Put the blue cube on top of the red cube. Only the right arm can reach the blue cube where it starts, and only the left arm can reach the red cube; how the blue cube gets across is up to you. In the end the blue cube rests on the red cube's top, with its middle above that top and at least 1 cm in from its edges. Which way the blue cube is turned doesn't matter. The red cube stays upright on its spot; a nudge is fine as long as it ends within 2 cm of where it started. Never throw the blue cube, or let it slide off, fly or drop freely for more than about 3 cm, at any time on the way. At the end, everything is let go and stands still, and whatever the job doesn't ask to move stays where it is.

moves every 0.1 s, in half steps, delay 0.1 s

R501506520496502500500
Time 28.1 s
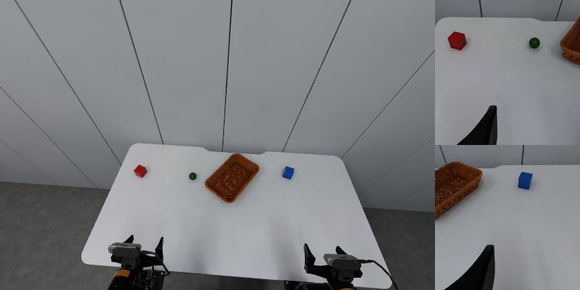C550 R594679292505549587600501494100 L444684300504551586600502495100

R504514542494504500500
R506524578488506503500
R511528606486508503500
R514536631482510505500
R519540649482512503500
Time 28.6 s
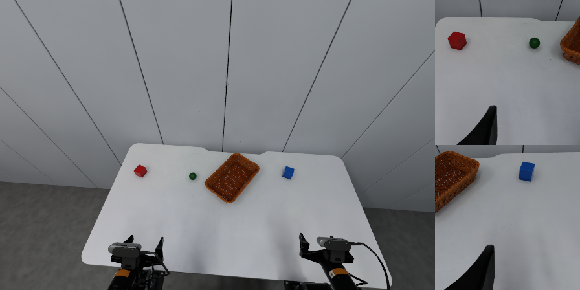C550 R594685307506560580600503491100 L444684300504551586600502495100

R523544657480514503500
R523544661480514503500
R524540663482512505500
R526540665484512505500
R528546663482512505500
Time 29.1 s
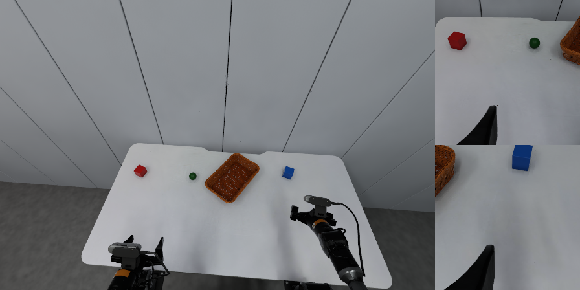C550 R598698338510575565598503481100 L444684300504551586600502495100

R527552661478512505500
R529552659478512505500
R531556657478512505500
R531562649474512505500
R531566645472512505500
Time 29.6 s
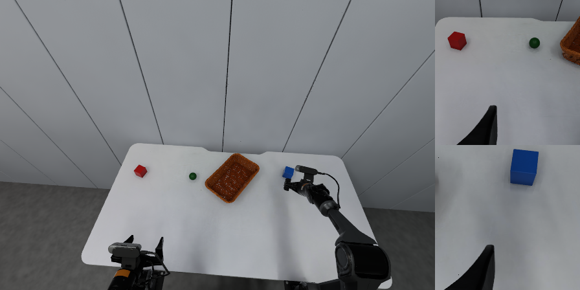C550 R603711371512585551596502473100 L444684300504551586600502495100

R528562631472512505500
R526558619474510507500
R520548593478508505500
R518538575482506505500
R512526549486504503500
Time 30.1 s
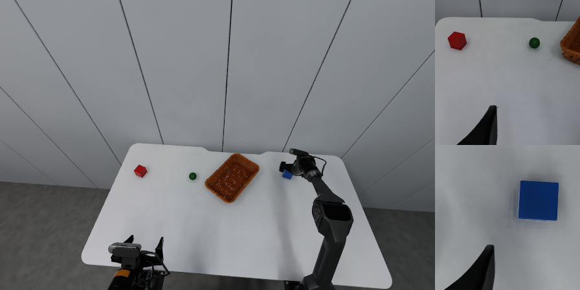C550 R606723396512593535594501466100 L444684300504551586600502495100

R512518535490504502500
R509508518494502502500
R508502508
R508498500
R508496500
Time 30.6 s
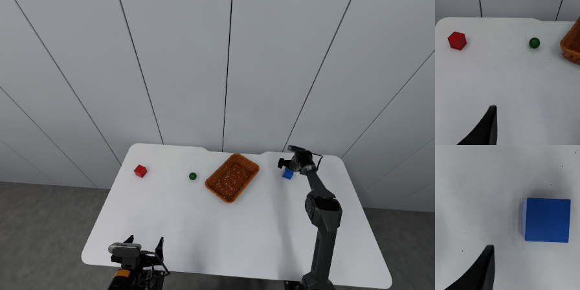C550 R607726400511595531594500465100 L444684300504551586600502495100

R506496502
R506496502
R506498500
R504498500
hold
hold
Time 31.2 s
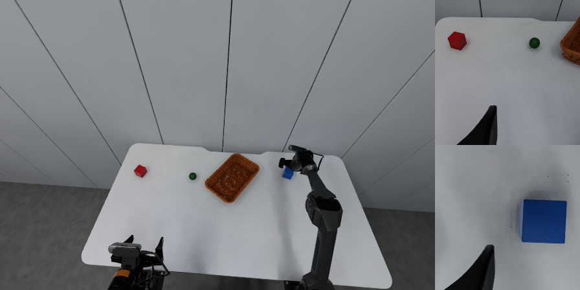C550 R608726400511595531594501465100 L444684300504551586600502495100

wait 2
R502518506
R505536512500502500500
R507562522500504500500
R511578532502506500500
R512576534504506500500
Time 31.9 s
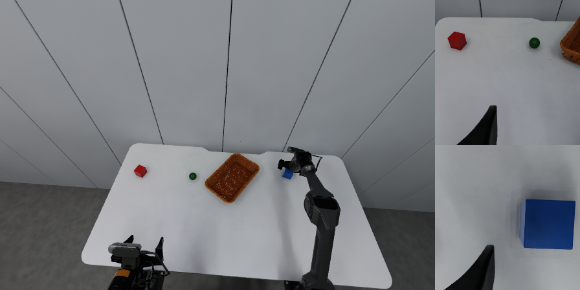C550 R608735402511595529593500464100 L444684300504551586600502495100

R514566533504504500500
R511544528506502498486
R511526524506502498486
R507510516506502498460
R507500514506502498460
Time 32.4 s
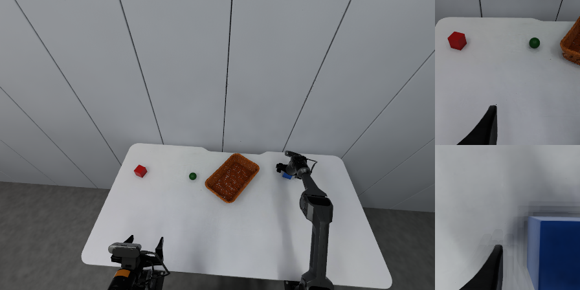C550 R610745405511595528593501462074 L444684300504551586600502495100

R506496510506502498460
R506496510504500498460
R504496510504500498460
R506496508504500498460
R504498506504500498460
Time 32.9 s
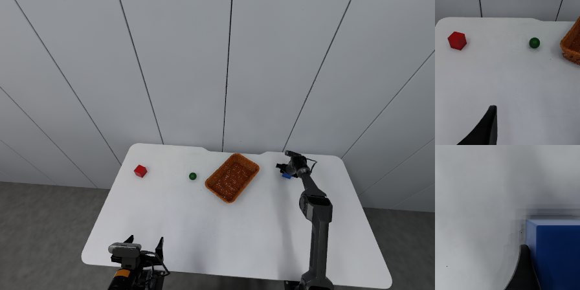C550 R610745406511595529593501462048 L444684300504551586600502495100

R504498504
hold
hold
hold
hold
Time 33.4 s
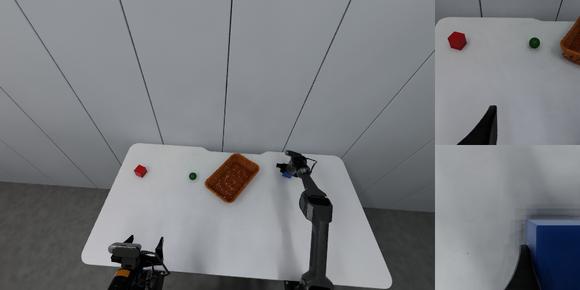C550 R610745407512594531593501462048 L444684300504551586600502495100

R498484494
R496470490
R478460465500492500490
R461452442500484500490
R438458409502472500490
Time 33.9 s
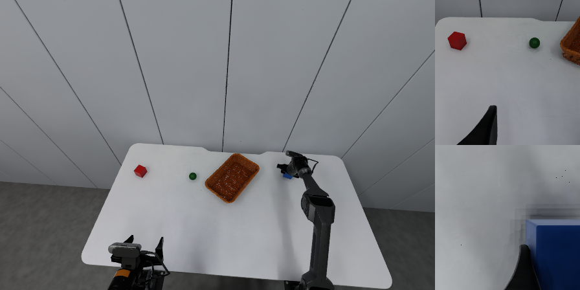C550 R609741400511595529593501463048 L444684300503551586600502495100

R417466392504462500490
R402478378504456500490
R398484375504456502490
R394490379504456502490
R390492381506458504490
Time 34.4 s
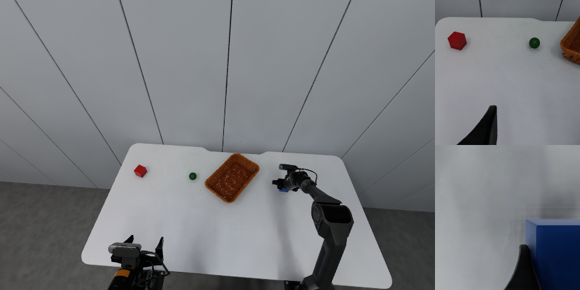C550 R593737373503595531600500490048 L444684300503551586600502495100

R381494389506458504490
R373494396504458504490
R364494406504460502490
R360496412504460502490
R352496423504460502490
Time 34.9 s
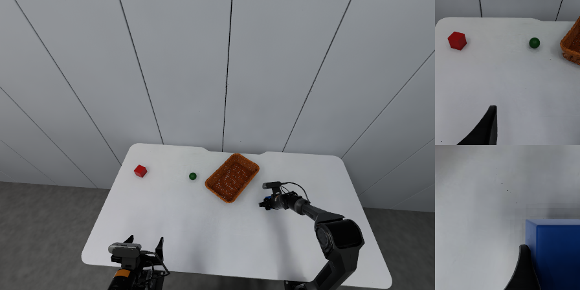C550 R567736350492595531598501520048 L444684300503551586600502495100

R351498431502460502490
R343498439502460502490
R341500445502462502490
R352506453500464502490
R362512458500466500490
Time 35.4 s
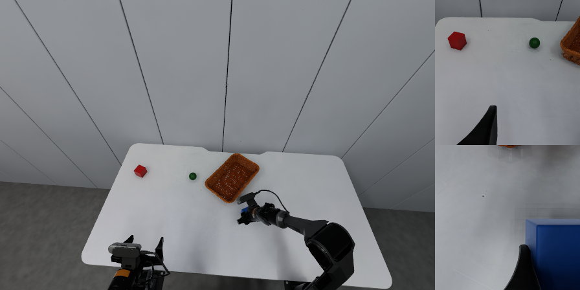C550 R537736337483594529589502546048 L444684300503551586600502495100

R384518465500472498490
R400522469498476498490
R425528475498482498490
R443532481498484498490
R463532486498490498490
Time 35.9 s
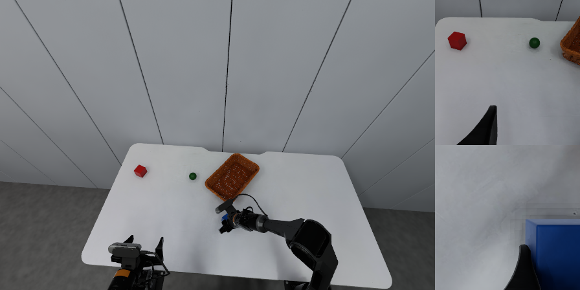C550 R518741331479594526580502560048 L444684300503551586600502495100

R476530493
R482520499
R486514501
R488508501502498502523
R488504501502498502523
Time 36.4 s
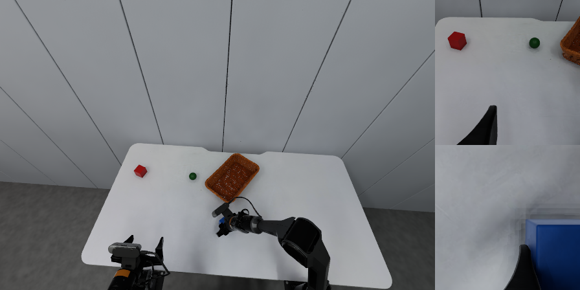C550 R517745330479594525579501562051 L444684300503551586600502495100

R490502498500498500520
R492504496
R494504496
R496504496
R500504498
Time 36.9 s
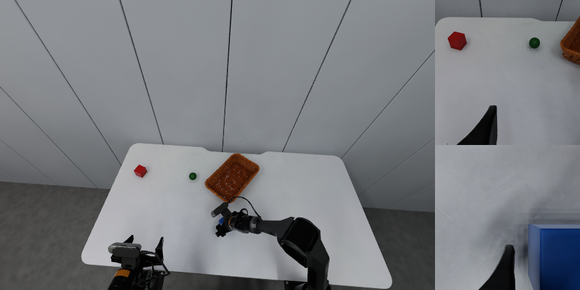C550 R515745330477594526578501563070 L444684300503551586600502495100

hold
hold
hold
hold
hold
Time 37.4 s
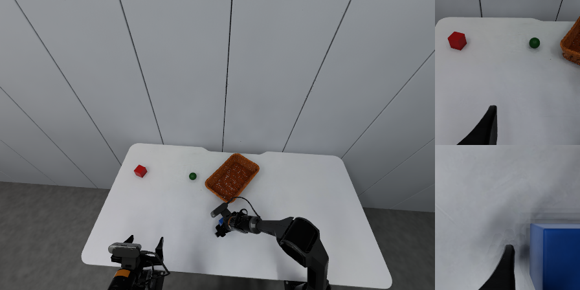C550 R515745330478594525578501563070 L444684300503551586600502495100

hold
R508474492500500500529 L507508516496508500500
R517450483500500500529 L513516531490516500500
R539422468504496502516 L533532559482528501500
R558410457504494504500 L548542576476538503500
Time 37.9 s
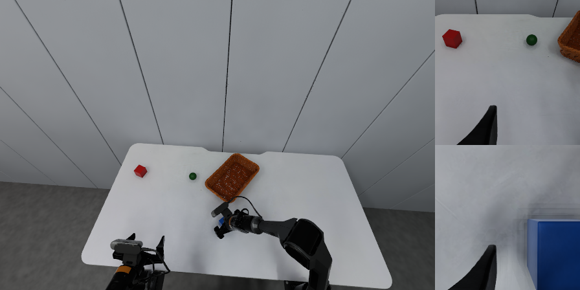C550 R517739329478594526578501563098 L446687304509555583599501489100

R590414448508488506500 L576554587472546507500
R611420443508486508500 L598560592470552507500
R632434444510494510500 L618562585470550511500
R638446444513502511500 L628564574473550513500
R644458445513520511500 L639560560475546515500
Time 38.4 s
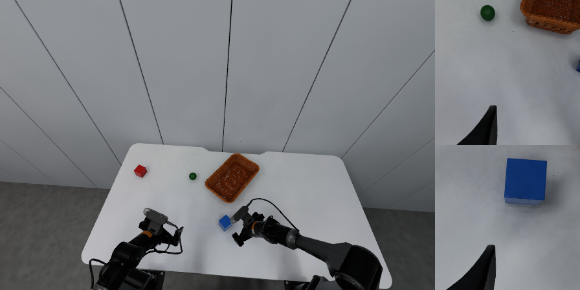C550 R539722317470591530574502567098 L466701320529575559589501454100

R646466447515532511500 L644558549477546515500
R634474452512540509500 L650560531477542517500
R620480456510540508500 L649564521477540519500
R591488466506534504500 L639562512479532519500
R569492473504528504500 L626556506483528519500
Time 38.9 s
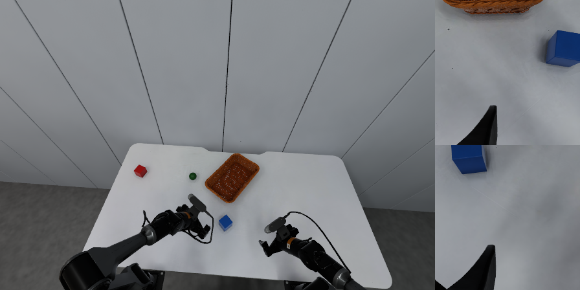C550 R564715309473585545588502548098 L495716327531589533571501430100

R539498484502518502500 L600550501485520519500
R520502491502510500500 L580544496487516519500
R508504496 L554534497489510515500
R506504498 L536526498493506512500
R506504498 L518516497494504508500
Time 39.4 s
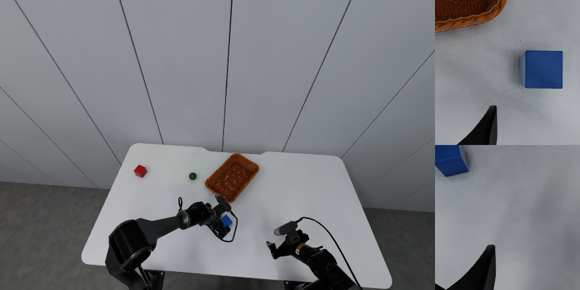C550 R569714307475584548591503541098 L511725328525594523563502422100

R504504498 L508508496496502504500
R504504498 L504504494
L504502496
L504502496
L504502494
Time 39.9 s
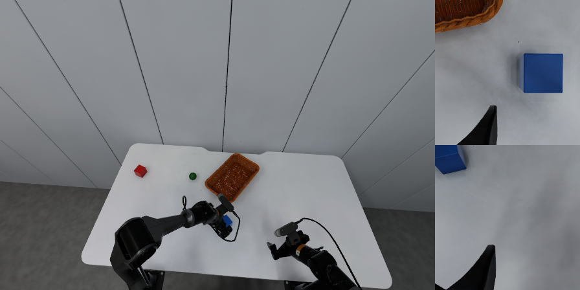C550 R569714307476584548591502541098 L511726329524595522563503422100

L502502494
L502500496
hold
hold
hold
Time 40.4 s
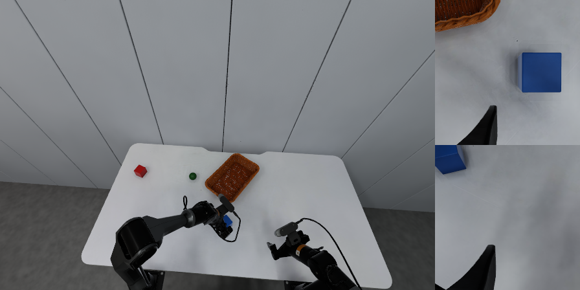C550 R569714307476584548591502541098 L512726328523595522562503422100

hold
L508518508
L515538515
L525564525500504500500
L534578532
L532576533504502496500
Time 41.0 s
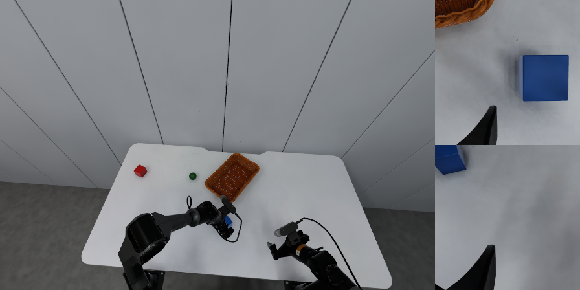C550 R569714307476584549591502541098 L515735330521596519560502420100

L528568533504500496500
L519548527504498496486
L513532523504498496486
L507514518504498496460
L505504514504498496460
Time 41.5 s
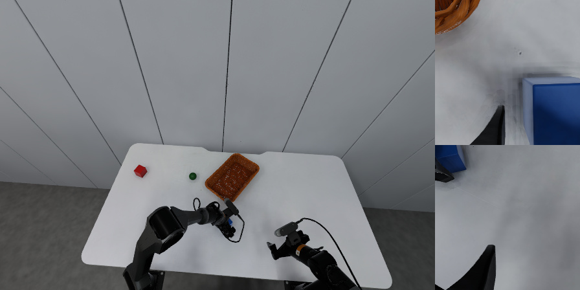C550 R569714307476584549591502541098 L518746332522596519560502420074

L503498512504498496460
L503496512504498496460
L501496512504498498460
L501496512504498498460
L500498510502498498460
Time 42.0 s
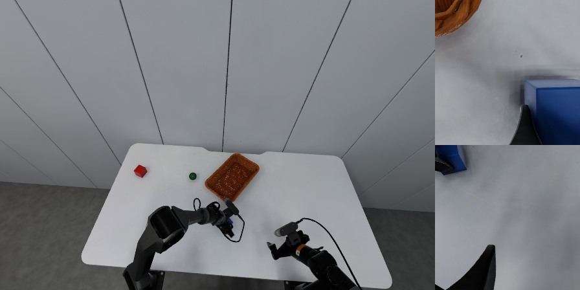C550 R569714307476584549591502541098 L518746333522595520560502420049

L500498508
L500498504
hold
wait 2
L498484502
L494470502
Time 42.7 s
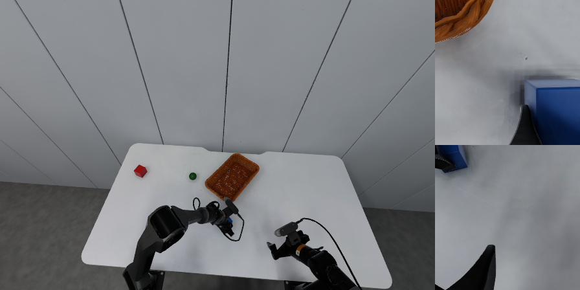C550 R569714307476584549591502541098 L518746334523595521561503420049

L467456514500490500490
L439448525500482500490
L398452537498470500490
L366462546496462502490
L350472549496458502490
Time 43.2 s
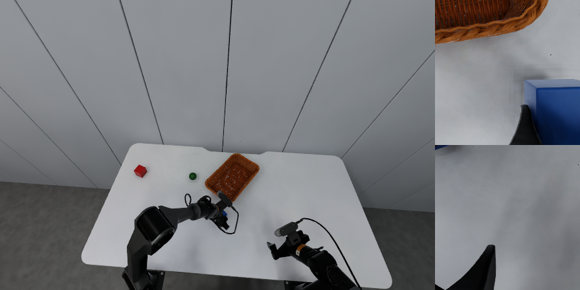C550 R569714307476584549591502541098 L505737341521594525571503429049

L346478549496458502490
L348482551496458500490
L350484551496458500490
L352484553496460500490
L354484555496460500490
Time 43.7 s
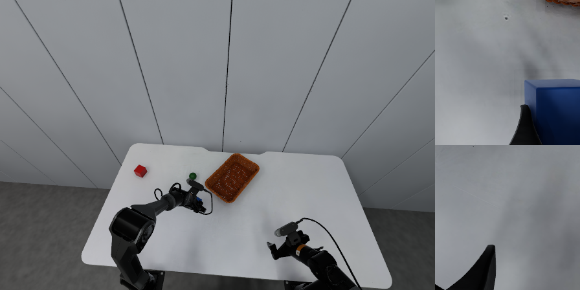C550 R569714307476584549591502541098 L474733354513594530589503455049

L359484561496460500490
L363480568498458500490
L365484572496458500490
L365488570494458498490
L367490572494458498490
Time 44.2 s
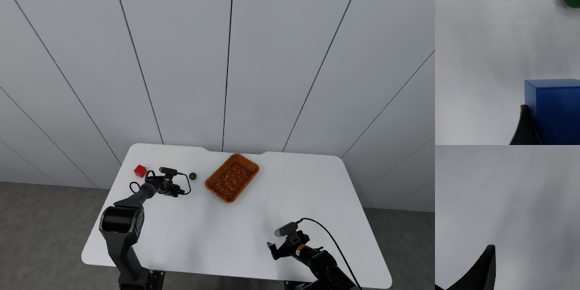C550 R569714307476584549591502541098 L444729370503594533598503483049

L367490574494458498490
L369490578494458498490
L371490578494458498490
L381492572494460498490
L393492563494462498490
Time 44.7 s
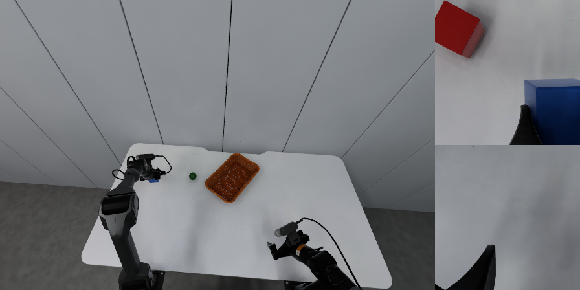C550 R569714307476584549591502541098 L416727389494594533599502512049

L414494550494470498490
L430494539494474498490
L451498524494482498490
L467498514496486498490
L484500503496492500490
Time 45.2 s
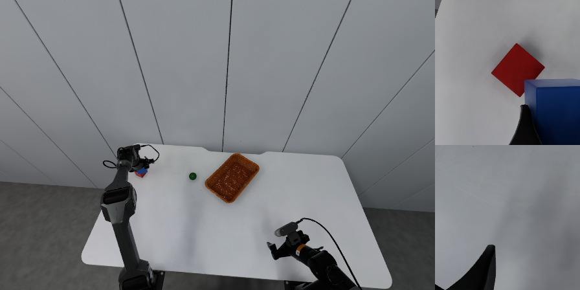C550 R569714307476584549591502541098 L402726398490595530596501529049

L494500496
L498500494
L500500494
L502500494
L502498494
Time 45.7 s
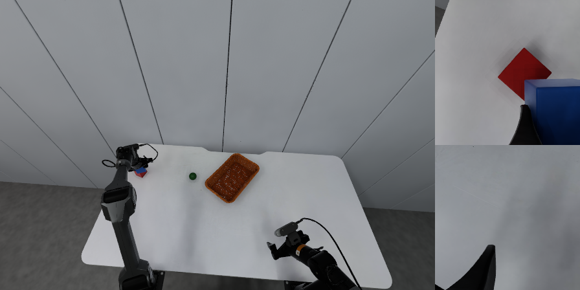C550 R569714307476584549591502541098 L401727398489595530595502530049

L502498494
L500498496
hold
hold
hold
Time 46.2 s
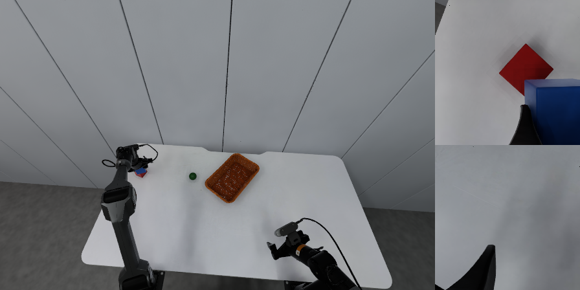C550 R569714307476584549591502541098 L401727398489595528595502531049

L496498506
L491500512
L483502521
L475510523
L473516521
L473520519
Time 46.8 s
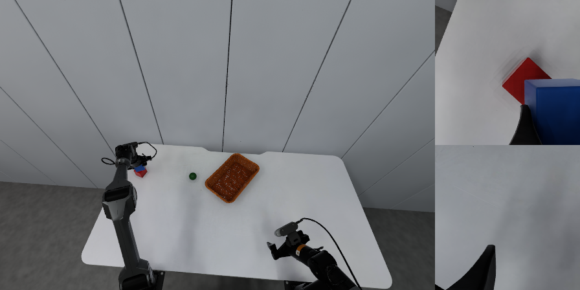C550 R569714307476584549591502541098 L397727402488595529595502531049

L481522515
L487524513
L492526508
L496524504
L498522502
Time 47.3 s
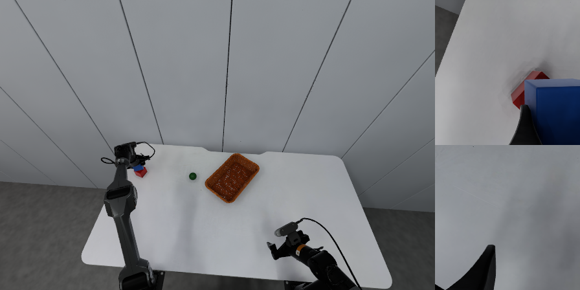C550 R569714307476584549591502541098 L394731404488595528595503531049

L498520502
L498518502
L498518502
L500516502502502498524
L500512502502502498524
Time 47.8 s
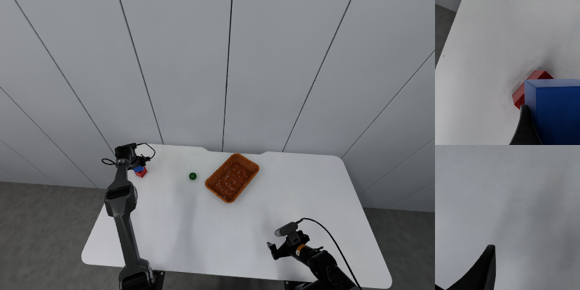C550 R569714307476584549591502541098 L394733404488595528595503531051

L500510502502502498521
L500510502
L500510500
L500510500
L500508500
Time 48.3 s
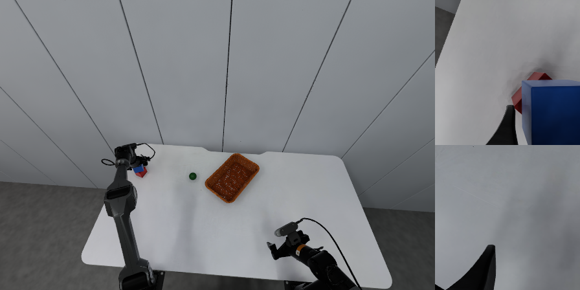C550 R569714307476584549591502541098 L394733404489595529595502530072

L500506500
hold
hold
hold
hold
L504472490500500500528
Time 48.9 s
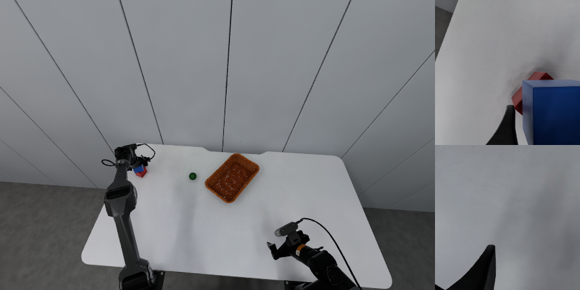C550 R569714307476584549591502541098 L394734404489595528595502530072

L507444478500500500528
L514410457500500500516
L521382441
L521392439
L521412441
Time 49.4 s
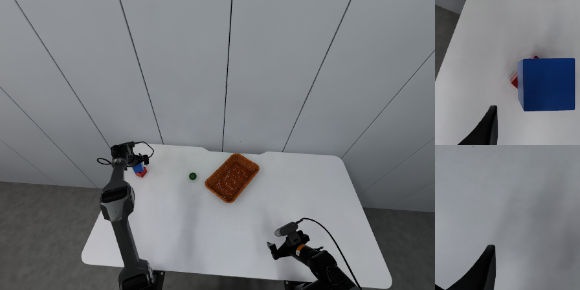C550 R569714307476584549591502541098 L397719397489595529595502530099

L514450461
L507476476
L503490488
L504494490
L504492492
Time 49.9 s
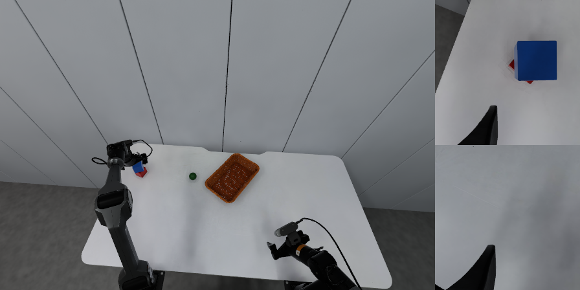C550 R569714307476584549591502541098 L398713393489595529595502530099

L504492492
L502492494
L502494496
hold
hold
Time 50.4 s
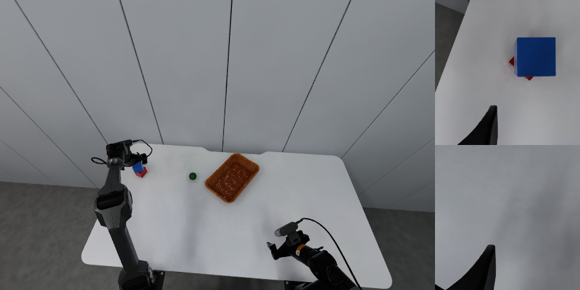C550 R569714307476584549591502541098 L398712392489595529595502530099

hold
hold
hold
hold
hold
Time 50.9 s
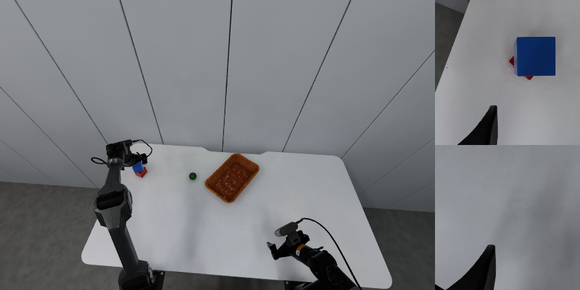C550 R569714307476584549591502541098 L398712392489595529595502530099

hold
hold
hold
hold
hold
